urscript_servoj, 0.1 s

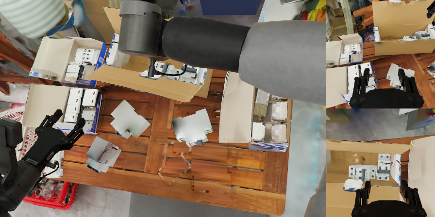R joints 72 20 -93 -90 142 6 -78, 454 -37 182, 31 -5 -95, -17 -99 0, 61. L joints 55 21 -6 -125 -14 4 -9, 305 219 181, 86 -28 -42, -32 -95 -1, 58. Camera 126 -187 839, 28 26 -92, 6 -97 -25
servoj([1.2549, 0.3496, -1.6283, -1.5713, 2.4825, 0.1081, -1.3682]) # right
rq_move(40) # right
servoj([0.9531, 0.3726, -0.1034, -2.1838, -0.2410, 0.0762, -0.1656]) # left
rq_move(50) # left

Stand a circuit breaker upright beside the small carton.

servoj([1.2642, 0.4372, -1.6390, -1.6643, 2.4501, 0.1169, -1.3483]) # right
rq_move(43) # right
servoj([1.0015, 0.3704, -0.1035, -2.1417, -0.2361, -0.0152, -0.1906]) # left
rq_move(54) # left
